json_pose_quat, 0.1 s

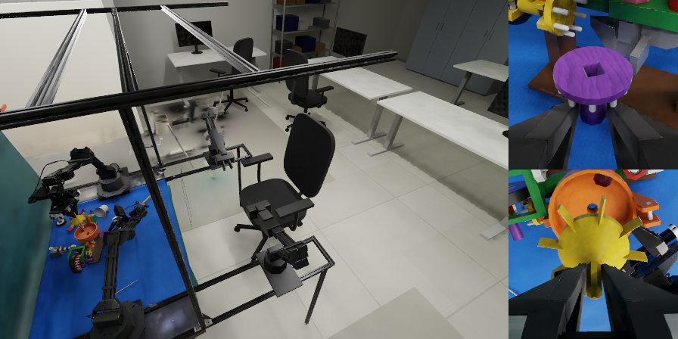R 93 -1 294, 0 -2 -100, -40 -91 1, 9. L 27 -17 66, 93 25 -26, 25 -97 -3, 18. Camera -346 1033 1182, -32 -70 -63, -91 42 0
{"right": {"position": [0.093, -0.001, 0.294], "rotation": [0.007, 0.978, -0.206, 0.002], "gripper": 0.009}, "left": {"position": [0.027, -0.017, 0.066], "rotation": [0.088, -0.787, -0.093, -0.603], "gripper": 0.018}}

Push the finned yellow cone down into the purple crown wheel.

{"right": {"gripper": 0.000}, "left": {"position": [0.030, -0.019, 0.089], "rotation": [0.077, -0.785, -0.106, -0.605], "gripper": 0.000}}
